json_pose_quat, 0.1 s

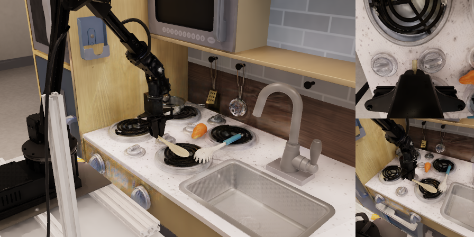R 282 39 40, 0 0 -100, 99 -12 0, 7. Camera -230 -621 440, 61 69 -40, 75 -66 0
{"arm": {"position": [0.282, 0.039, 0.040], "rotation": [0.002, 0.749, 0.662, -0.002], "gripper": 0.007}}

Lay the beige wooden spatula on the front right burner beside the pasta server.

{"arm": {"position": [0.275, 0.026, 0.034], "rotation": [0.003, 0.752, 0.659, 0.000], "gripper": 0.000}}
